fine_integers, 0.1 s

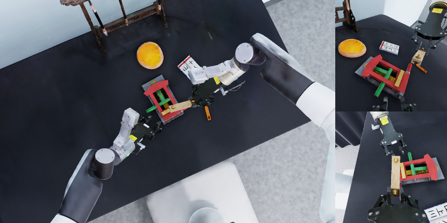R 464 -79 118, -21 73 -65, 97 5 -25, 20. L 450 76 50, 34 -71 -61, -77 -58 25, 31. Camera 332 64 1274, 11 -4 -99, -34 -94 0
46399,-7883,11839,-16971,-16037,-4937,1962,44981,7561,5041,22015,-9406,8854,3129

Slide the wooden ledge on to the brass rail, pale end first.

47471,-9470,10861,-17184,-17839,-4890,0,45084,7765,4923,22086,-9429,8878,3168
